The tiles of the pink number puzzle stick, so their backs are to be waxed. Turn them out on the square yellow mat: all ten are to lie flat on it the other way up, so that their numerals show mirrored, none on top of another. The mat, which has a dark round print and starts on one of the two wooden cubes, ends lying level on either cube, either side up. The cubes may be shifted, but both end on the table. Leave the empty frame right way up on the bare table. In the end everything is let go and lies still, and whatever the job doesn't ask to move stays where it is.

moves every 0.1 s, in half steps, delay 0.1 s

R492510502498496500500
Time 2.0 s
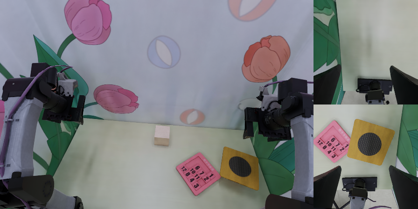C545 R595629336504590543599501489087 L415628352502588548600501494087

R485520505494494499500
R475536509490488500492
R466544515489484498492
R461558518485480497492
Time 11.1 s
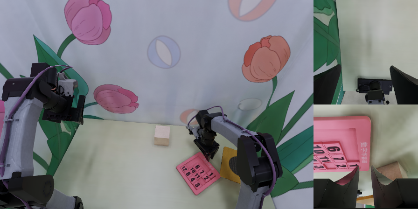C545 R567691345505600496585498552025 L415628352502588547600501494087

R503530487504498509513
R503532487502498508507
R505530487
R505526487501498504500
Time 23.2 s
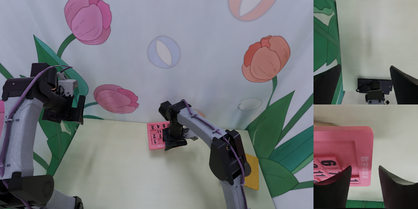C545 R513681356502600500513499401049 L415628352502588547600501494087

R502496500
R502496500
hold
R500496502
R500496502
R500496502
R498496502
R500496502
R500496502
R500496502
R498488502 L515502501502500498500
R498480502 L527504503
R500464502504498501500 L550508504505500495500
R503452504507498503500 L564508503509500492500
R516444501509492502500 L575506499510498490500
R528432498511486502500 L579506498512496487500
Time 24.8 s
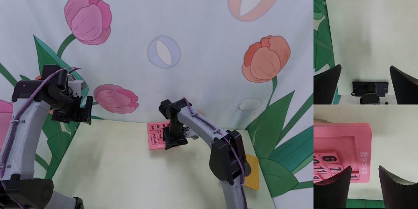C545 R514678356502600499513499401049 L424630353506587549600498491087

R530430498513482501500 L567504496510494490500
R543430499515478503500 L567508496508494488500
R555438499516472501500 L571508500508494488500
R567444490516468497500 L580510500507496486500
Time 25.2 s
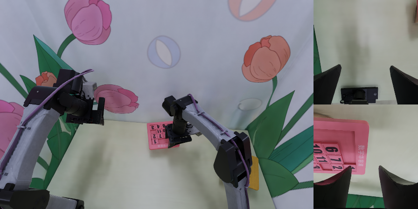C545 R517670354500600503521502402049 L437631354512584554599492490087

R574456485513466493500 L580510500507494486500
R578464480513464491500 L580510500509494486500
R578468482513462491500 L578510500509494484500
R578466484513462491500 L577510498507494484500
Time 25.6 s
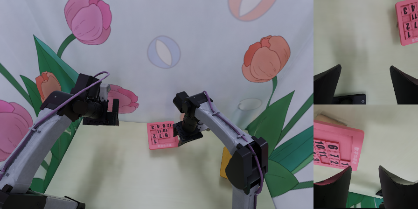C545 R527663352500600508535507406049 L452634355519580557598485487087

R576464484514460491500 L577512498507494484500
R576466482514460489500 L578512500507494484500
R576466482514460487500 L578514500505494483500
R578468482514460487500 L578514502505494483500
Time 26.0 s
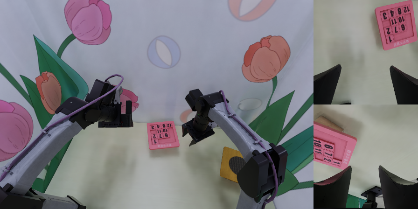C545 R538657350500599514550512414049 L466635356527575561596477486087

R578470482514462487500 L580520504503496483500
R578468480514462487500 L580528504501496485500
R578466480513462485500 L580532504501496485500
R576468480513460485500 L580532504501496485500
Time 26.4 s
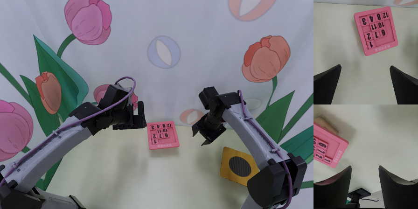C545 R549652347501598520564515425049 L481637356536569563593467483087

R578468480511460483500 L580532504501498484495
R577468478511460483500 L580532504501498484495
R577468476509460484500 L578534502499498484500
R576466472509460484500 L580536502499498484500
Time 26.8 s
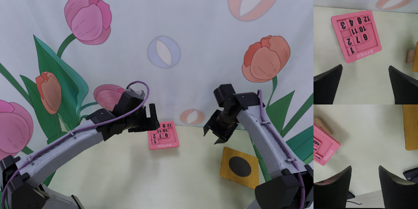C545 R560647346502596527576516438049 L496639357544562565588457481083

R574466473509460484500 L580538502499498484500
R568464474509460484500 L580540500499498484500
R566462474509460486500 L580540500498498482500
R565458476511460485500 L578542500498500482500
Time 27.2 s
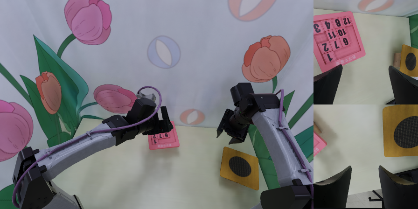C545 R572642342504595531586512451049 L510643358552554566582447478083

R563452481514460487500 L577544498498500482500
R560450482514460487500 L577548498498500482500
R554454483514462487500 L579550496496500480500
R550458484512464487500 L577552496496500480500
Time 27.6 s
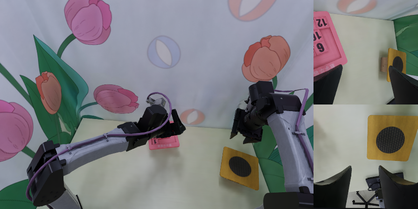C545 R583637340505594535593508465049 L525646358560545566574437476083

R541462483510468488500 L576554494496500478500
R538464486510470490500 L576556494496500478500
R534466487511472492500 L574558495494500479500
R528468488511478492500 L574562495494500479500
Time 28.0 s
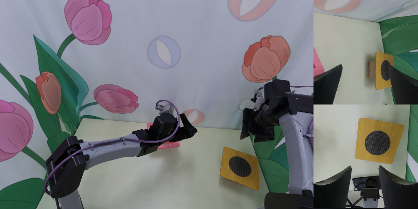C545 R591634338505592538597504478049 L539651359568534565562426474083

R520470490511480494500 L574562493493500477500
R516472490509482494500 L574562493493500475500
R509476492507486496500 L572562493495502475500
R503480495508490498500 L574560495494502473500
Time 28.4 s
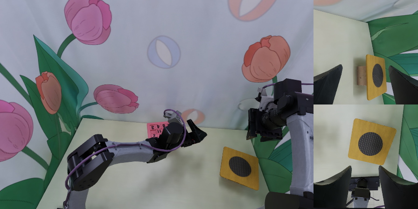C545 R595631337505591540599501485049 L551659358573523564549417473083

R499486496506494499500 L574554495494502473500
R499486496506496499500 L577542496494502471500
R499486496506498499500 L573530495496502470500
R499486496506498501500 L563522497496502472500
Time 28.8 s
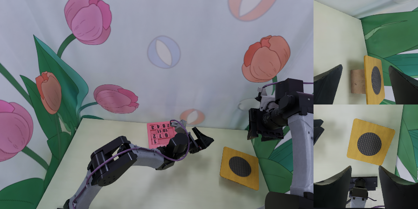C545 R595631336504591541599501488049 L563669357577512562535410474083

R499488496 L541514500496500482500
R500490498 L535512499497500486500
R500494500 L535502501501500485500
R500498500 L538504498501502485500
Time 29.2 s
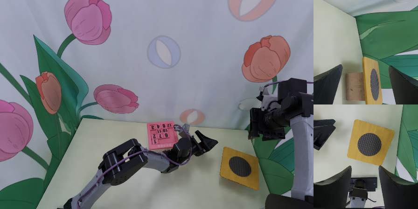C545 R595629336504590543599501489049 L568673357578507562527407476083

L534514497500502490500
L528512496500502492500
L526506497501500494495
L526504497501500494495
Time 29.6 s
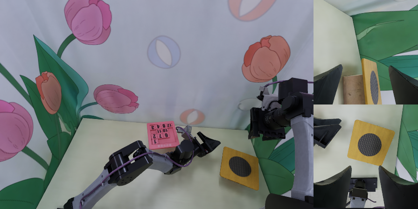C545 R595629336504590544599501489049 L573675357579503561522405476081

L525504495
L524508497
L520506498
L514500497
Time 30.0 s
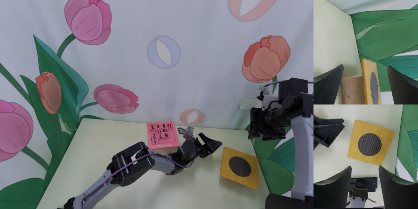C545 R595629336504590544599501489049 L575676357579502561520405476078

L512498498
L510498498
L512498498
L512500498
L507502496
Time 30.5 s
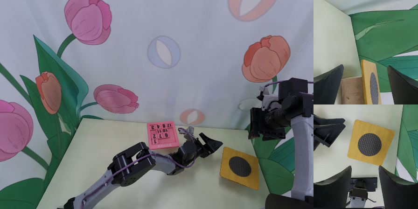C545 R595629336504590544599501489049 L576676357579501561520405476078

L504504497
hold
hold
hold
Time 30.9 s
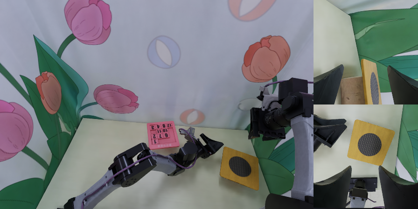C545 R595629336504590544599501489049 L577676357579501561520405476078

hold
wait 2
L502502500497502496500
L502502500495502495500
L504506501488502490500
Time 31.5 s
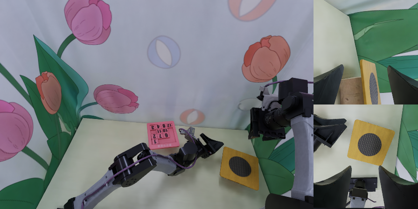C545 R595629336504590544599501489049 L577676357579500561519405476078

L506508501483502487500
L510510500476502482500
L514510499473502479500
L520512498471502477500
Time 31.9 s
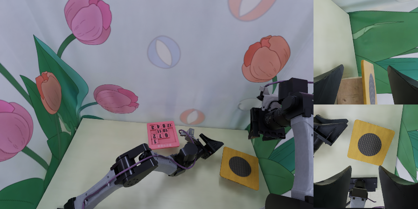C545 R595629336504590544599501489049 L578677357579500561514403482078

L524512495471502477500
L517506494478502484500
L516504497483502489500
L516502501489500494500
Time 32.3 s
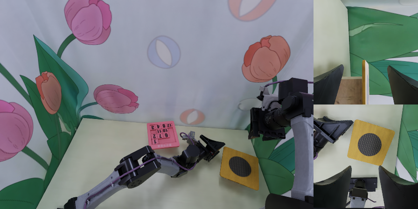C545 R595629336504590544599501489049 L582680357580499560503400495078

L516504501491500496500
L516510499493500497500
L512512498
L512512500
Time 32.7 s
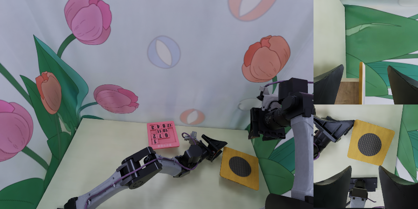C545 R595629336504590544599501489049 L585679357580498560499400498078

L514510499
L512506500
L506506499
L502506500
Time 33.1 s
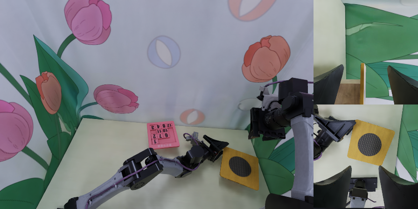C545 R595629336504590544599501489049 L587680357580498560499400499078

L500508502
L500508502
L500508500
L498506500
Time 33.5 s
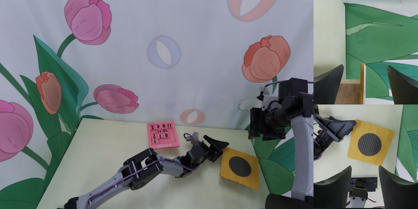C545 R595629336504590544599501489049 L587680357580499560499400499078

L498504500
hold
hold
hold
L500502500498500500478
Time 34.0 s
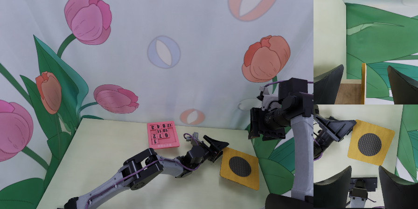C545 R595629336504590543599501489049 L587680357580499560499400500078

L500502500498500500478
L498498500500500500467
L498496500500500500478
L498496500500500500466
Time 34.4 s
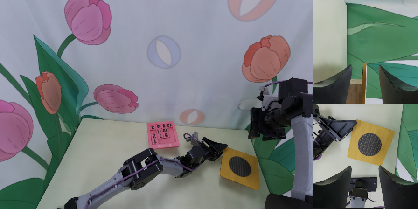C545 R595629336504590543599501489049 L587681357580500560500400500041

L498496502500500500477
L498496502500500500482
L498494502500500500494
L498494502500500500491
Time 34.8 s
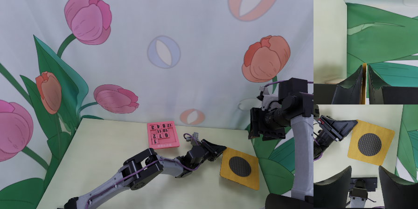C545 R595629336504590543599501489049 L587681357580500560500400500008

L498492502500500500494
L498480502502500498495
L498468502502500498495
L496446501503500495495
L494422501505498493495
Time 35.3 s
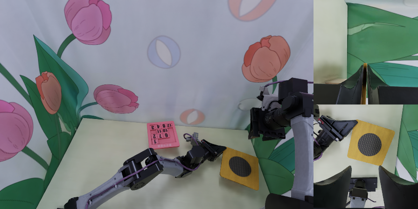C545 R595629336504590543599501489049 L587681357580501560500400501006

L480396504505498493495
L466368511506496491495
L448358517506492491495
L432362524506490491495
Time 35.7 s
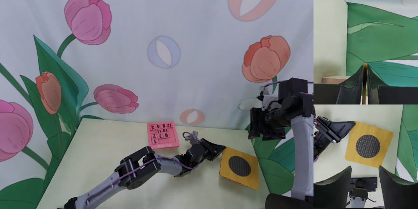C545 R595629336504590543599501489049 L584676356580503560503400502006

L423386532505488493495
L416412538502486498495
L412430537500486500495
L413432532500486500495
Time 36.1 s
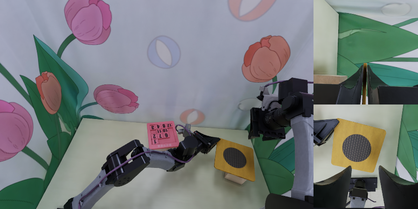C545 R595629336504590543599501489049 L573665359576505564504400503006

L411428533502486498495
L410426531501486496495
L410430531501486496495
L408438531501486496495
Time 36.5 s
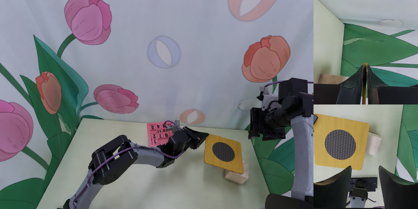C545 R595629336504590543599501489049 L559661363572509569507400505006

L406444532501486496495
L408448531502486498495
L410450529501486496495
L410452527503488495495
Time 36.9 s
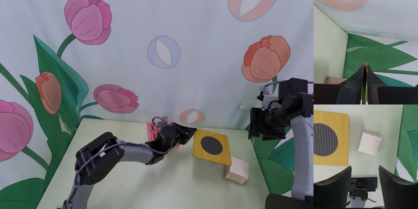C545 R595629336504590543599501489049 L545658368566512574510401508006

L412456526503488495495
L410460527505488493495
L409464525507488493495
L413466522507490493495
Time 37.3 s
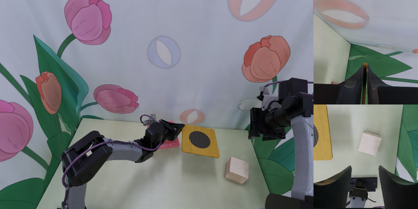C545 R595629336504590543599501489049 L531657373559514580510401510006

L415470522507490493495
L417470523509492492495
L419474521509492492495
L419482521509492494495
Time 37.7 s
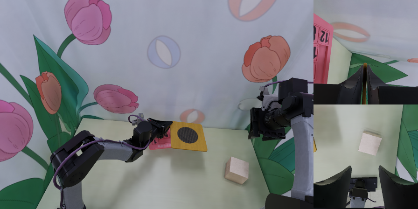C545 R595629336504590543599501489049 L516658378553513584508401510006

L419486521509494494495
L420488520511494494495
L422492520511494494495
L424498520511494494495
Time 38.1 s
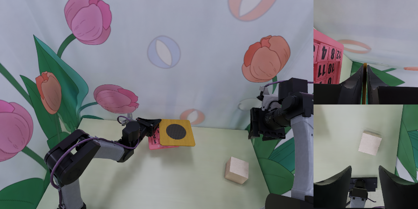C545 R595629336504590543599501489049 L502660383547510588506400508006

L428506519509494494495
L430518518507496496495
L440530516504496499495
L450536514
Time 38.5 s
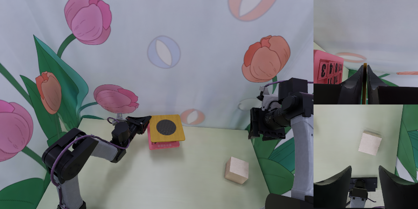C545 R595629336504590543599501489049 L490660388542502591501400502006

L469526508500500500495
L475518507502500500495
L478516504
L475518507502500500495
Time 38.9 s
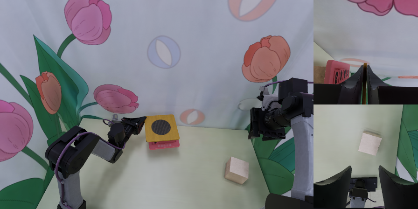C545 R595629336504590543599501489049 L484664390539502592501400502006

L477516507
L480516504502500500495
L486512501
L495512503
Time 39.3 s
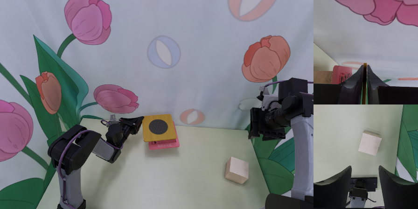C545 R595629336504590543599501489049 L481666392538501592500400501006

L499512506
L502512510502500500495
L502502510
L500492510505500497495
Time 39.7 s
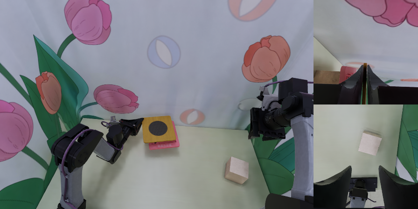C545 R595629336504590543599501489049 L480670392538504592501400503006

L500482508507500496495
L500482508507500496495
L500484508505500497495
L500484508505500497495
